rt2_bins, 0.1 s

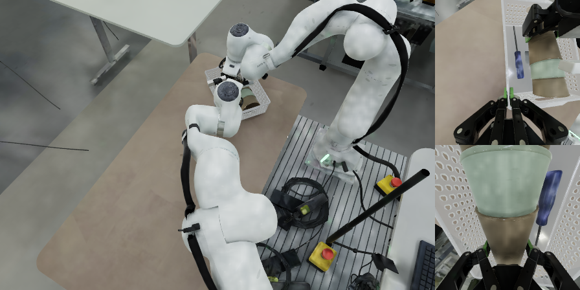R 522 -455 31, 5 -13 -99, 66 75 -7, 76. L 477 -254 69, 22 -39 -90, -66 -73 15, 8. Camera 155 420 1056, 24 -45 -86, -88 -47 0

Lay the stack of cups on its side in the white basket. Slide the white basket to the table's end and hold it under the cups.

0 128 128 128 128 128 128 146 128 128 128 128 128 128 255
